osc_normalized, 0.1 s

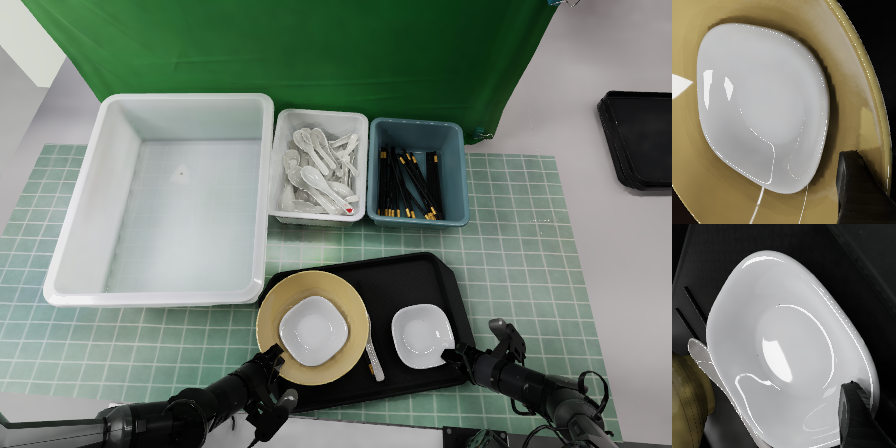R 174 -259 33, 33 56 -76, -40 -65 -65, 8. L 135 86 70, 44 -35 -83, -62 54 -56, 6. Camera 63 -19 845, 44 1 -90, 6 -100 2

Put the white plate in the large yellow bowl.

[0.031, -0.004, 0.102, -0.010, -0.002, 0.003, 1.00, 0.000, 0.000, 0.000, 0.000, 0.000, 0.000, 1.00]
